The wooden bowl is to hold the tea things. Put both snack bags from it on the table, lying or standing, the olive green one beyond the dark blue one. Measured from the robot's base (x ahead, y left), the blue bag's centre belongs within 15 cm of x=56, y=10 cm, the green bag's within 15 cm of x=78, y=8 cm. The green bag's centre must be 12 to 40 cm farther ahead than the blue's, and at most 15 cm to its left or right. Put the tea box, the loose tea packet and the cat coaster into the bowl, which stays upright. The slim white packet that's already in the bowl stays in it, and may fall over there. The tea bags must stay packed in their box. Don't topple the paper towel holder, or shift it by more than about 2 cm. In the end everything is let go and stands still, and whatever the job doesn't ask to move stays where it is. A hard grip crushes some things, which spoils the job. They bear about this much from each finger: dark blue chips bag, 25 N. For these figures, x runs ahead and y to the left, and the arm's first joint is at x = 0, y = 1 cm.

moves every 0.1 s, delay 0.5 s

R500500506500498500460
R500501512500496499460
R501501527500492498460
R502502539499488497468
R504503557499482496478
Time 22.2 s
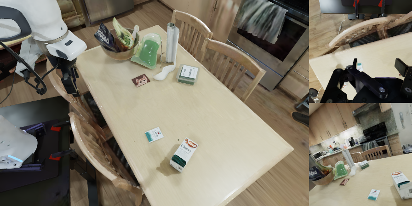C555 R428627361499600498474501596088e314546330

R505504569500478495487
R506503578500476495500
R507503583500474496500
R508502585500473496500
R509503587500473496500
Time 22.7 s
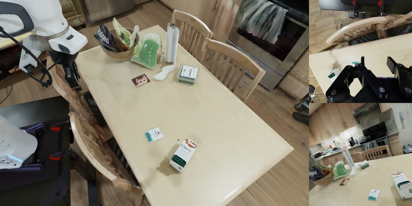C555 R428628368501600497467503594052e316545330

R510503587499473496500
R510503587499473496500
R512503586498472495500
R513503586498472495500
R513503587498472495500
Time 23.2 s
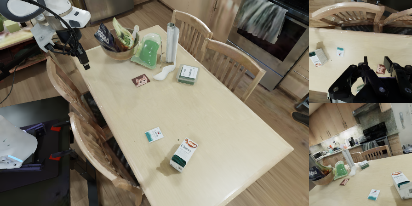C555 R428630396510599497440508580044e323543333

R513503588498472495500
R513504589498472494500
R513504590498472494500
R512504590498472495500
R512504591498473495500
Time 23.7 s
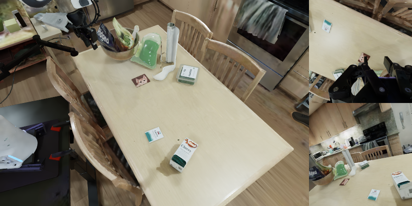C555 R429631424516599500420513558044e336541341

R513503591499473495500
R513503591499473495500
R512503585499475495500
R512503578499477496500
R511502565499481497500
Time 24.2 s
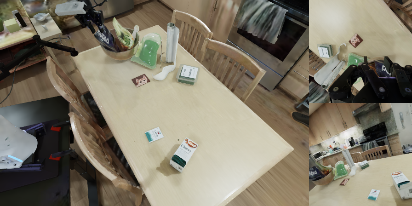C555 R430633457524597504405522524044e353544355

R510501555498484497500
R509499540498488498500
R507498530498491498500
R506496518498494499500
R505496510498497499500
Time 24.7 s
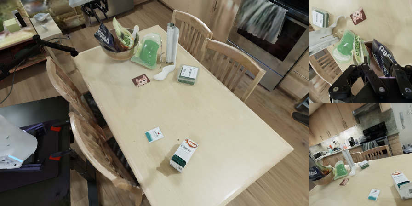C555 R431635486527595512404528494044e367552369

R505495505
R504495503
R503496502
R502496502
R502497502
